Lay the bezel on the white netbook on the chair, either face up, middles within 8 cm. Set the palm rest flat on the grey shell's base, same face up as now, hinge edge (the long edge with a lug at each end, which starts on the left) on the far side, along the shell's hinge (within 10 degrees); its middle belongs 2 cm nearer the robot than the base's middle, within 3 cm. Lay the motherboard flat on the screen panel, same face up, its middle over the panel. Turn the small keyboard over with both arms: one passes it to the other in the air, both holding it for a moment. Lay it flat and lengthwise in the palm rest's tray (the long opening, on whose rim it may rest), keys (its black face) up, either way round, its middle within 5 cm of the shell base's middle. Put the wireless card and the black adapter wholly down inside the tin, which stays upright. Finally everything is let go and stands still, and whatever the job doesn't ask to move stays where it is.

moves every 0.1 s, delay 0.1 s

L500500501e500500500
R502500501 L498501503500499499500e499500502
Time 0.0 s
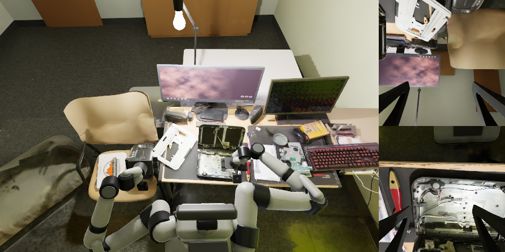C555 R556771361501600499400501500089e616708304 L446716355499563578400501498090e410732263

R502500501 L498501506499498497500e499500504
L497501510499497496500e498500507
L495500513499496496500e497500509
L493501516499495495500e497500511
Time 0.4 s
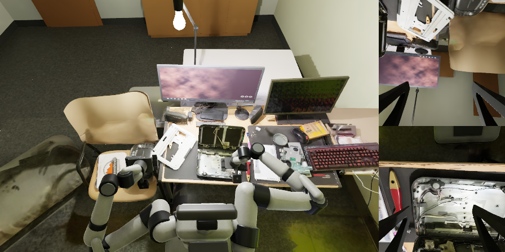C555 R556771361501600499400501500089e616708304 L445716358502564577401509495090e410732265

L493502519499494494500e496500512
L494502521498494493500e496500513
L494503522497493493500e495499515
L494504523497492493500e495499516
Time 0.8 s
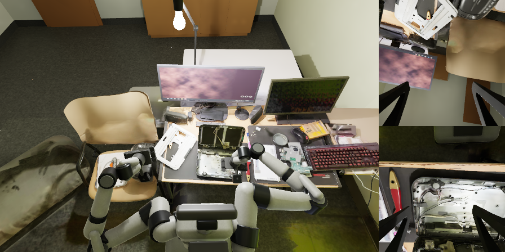C555 R556771361501600499400501500089e616708304 L443718366503566575403519487090e408732270

L495505524496493492500e496499517
L498507524495493492500e496498518
L498507525495492493500e496497519
L499508524495492493500e496497519
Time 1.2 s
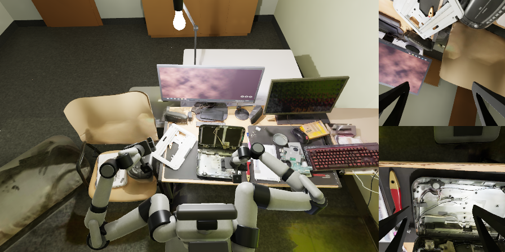C555 R556771361501600499400501500089e616708304 L441721376505571570408531475090e406731277

L502511523494492493500e497496519
L504512522493492494500e497495520
L506513520493492495500e497493520
L508512518493493496500e498492519
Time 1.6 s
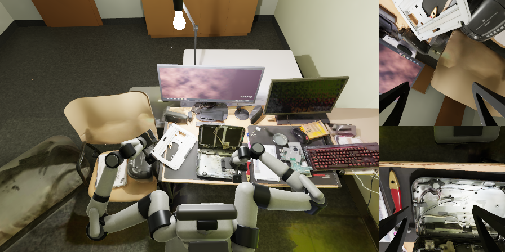C555 R556771361501600499400501500089e616708304 L441728386506578563417539460090e405730284

L510515516491493496500e498492520
L511514514491493497500e499491520
L511513511492493498500e499491518
L512514509492494499500e500490516
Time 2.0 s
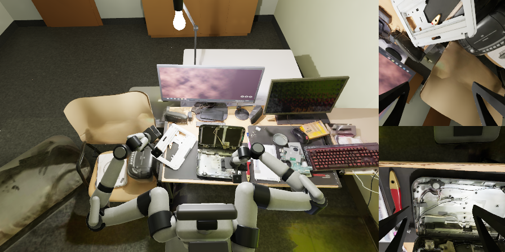C555 R556771361501600499400501500089e616708304 L445737394506586551426538444090e404727293

L513515506492494499500e500490515
L513513503492494500500e501489514
L513513500492495501500e501489513
L513513498492495501500e501489512
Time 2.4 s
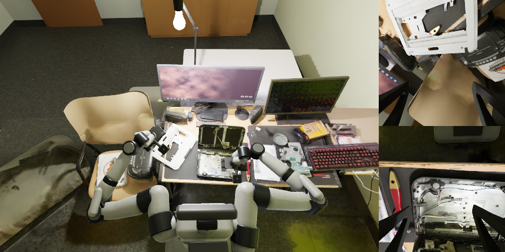C555 R556771361501600499400501500089e616708304 L450744395504591541432533434090e404723298

L512512496493495502500e502490511
L511510495493496502500e502490510
L510509494494497502500e502490509
L507508494495496503500e502491507
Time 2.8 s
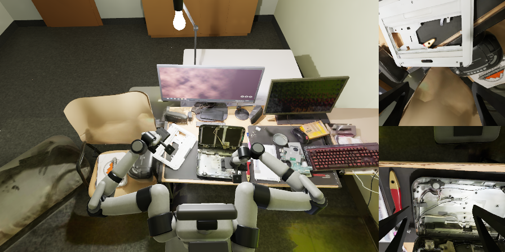C555 R556771361501600499400501500089e616708304 L455751394501595530437524426090e405720302

L506509493495496503500e502492506
L507507492495498502500e501492505
L506504493496498502500e501493504
L503503494497498502500e501495503
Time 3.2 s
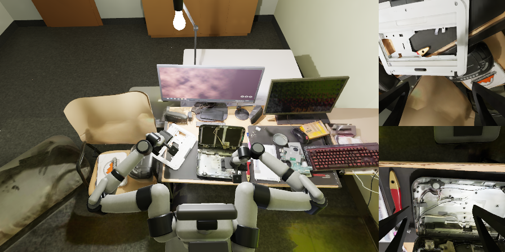C555 R556771361501600499400501500089e616708304 L457755391498597523441517421090e405717304

L502502495e501496502
L502501497e501497502
L502500498e501498502
L501498499
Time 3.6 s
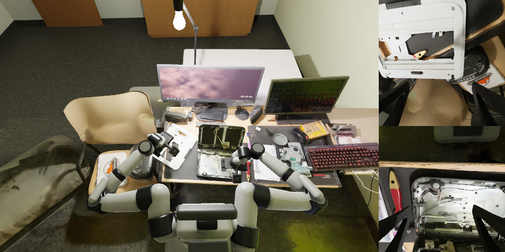C555 R556771361501600499400501500089e616708304 L458757390497598520442515420090e405716305

L501498499
hold
hold
hold
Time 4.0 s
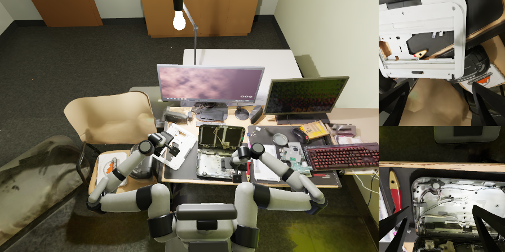C555 R556771361501600499400501500089e616708304 L458756390497598521442515420090e405716305

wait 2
L502504496498499502493
L505509493498498502493
L514519484497497502474e503499503
L519527477495495504478e505502505
L522532475495495505460
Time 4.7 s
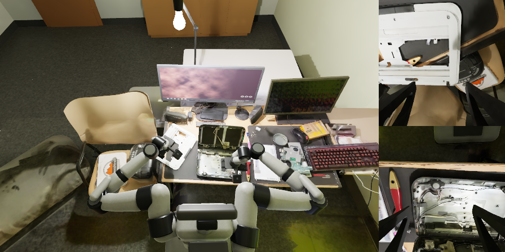C555 R556771361501600499400501500089e616708304 L462765382490599514446506416058e407717306

L522532477496494504472
L517534484497496502484e508506508
L506531494e506501506
L497518508
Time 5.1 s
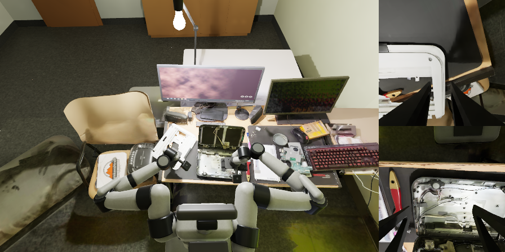C555 R556771361501600499400501500089e616708304 L468779375484598508450499413029e409721308

L498514504
L500508503
L501505501e501495504
L501503501e501493504
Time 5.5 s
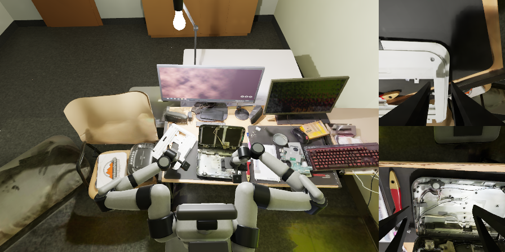C555 R556771361501600499400501500089e616708304 L468783376484598509450500413029e410720309

L500499503
L500499504
L500501502
L499501502
